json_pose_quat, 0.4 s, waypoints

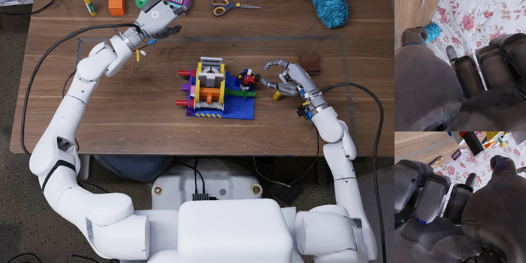R 515 -185 172, 23 84 -50, -96 26 0, 31, tips -58 -148 230, -56 -186 229, -25 -142 130, -7 -151 124, 12 -154 121. L 673 89 262, 55 -38 -74, 62 -41 67, 37, tips -55 142 227, -56 189 228, -20 146 129, -1 148 123, 18 153 118. Camera -14 54 1279, 29 -1 -96, -2 -100 0
{"right": {"position": [0.515, -0.185, 0.172], "rotation": [0.399, -0.526, 0.687, 0.303], "gripper": 0.031, "thumb": [-0.058, -0.148, 0.230], "index": [-0.056, -0.186, 0.229], "middle": [-0.025, -0.142, 0.130], "ring": [-0.007, -0.151, 0.124], "little": [0.012, -0.154, 0.121]}, "left": {"position": [0.673, 0.089, 0.262], "rotation": [0.317, 0.822, 0.443, 0.165], "gripper": 0.037, "thumb": [-0.055, 0.142, 0.227], "index": [-0.056, 0.189, 0.228], "middle": [-0.020, 0.146, 0.129], "ring": [-0.001, 0.148, 0.123], "little": [0.018, 0.153, 0.118]}}

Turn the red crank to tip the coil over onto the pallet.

{"done": true}
